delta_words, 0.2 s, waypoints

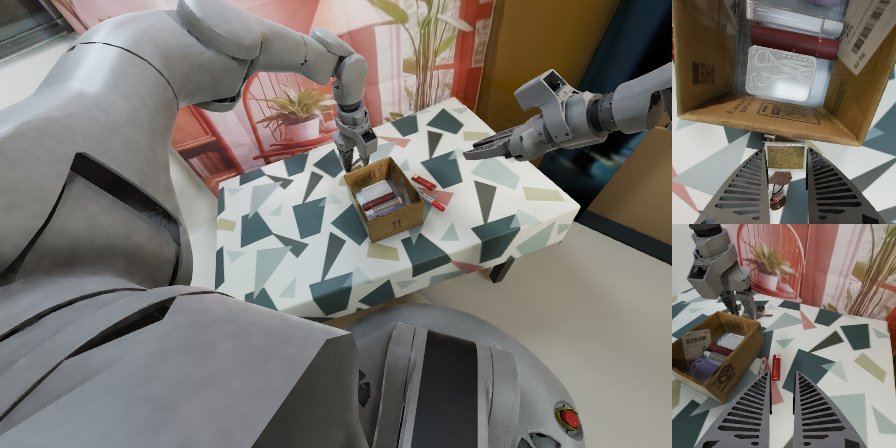R 234 469 530, -49 64 58, 76 0 64, 30. L -60 583 666, -8 98 16, -88 1 -48, 51. Base. Head 25 54. Camera 643, -17 78 60, 98 21 0

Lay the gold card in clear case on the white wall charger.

R right 0 close 1 L left 4 down 3 near 2 cw 1 tipleft 1 close 6 B500500500 E500500
